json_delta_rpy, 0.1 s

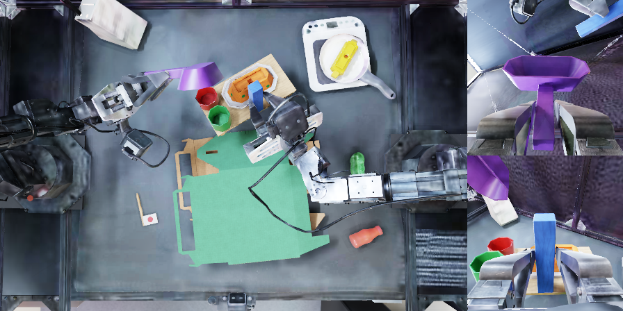R 140 -41 205, 80 46 -38, 49 -87 -2, 22. L 166 123 276, 25 -90 35, 41 -23 -89, 17. Camera 2 4 852, 4 1 -100, 0 -100 -1

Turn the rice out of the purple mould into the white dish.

{"right": {"position": {"x": 1.4, "y": 3.4, "z": -6.4}, "rotation": {"roll": 0.5, "pitch": -0.7, "yaw": -4.1}, "grip": 0.00}, "left": {"position": {"x": 0.9, "y": 6.5, "z": -4.2}, "rotation": {"roll": -0.2, "pitch": 4.1, "yaw": 0.0}, "grip": 0.00}}
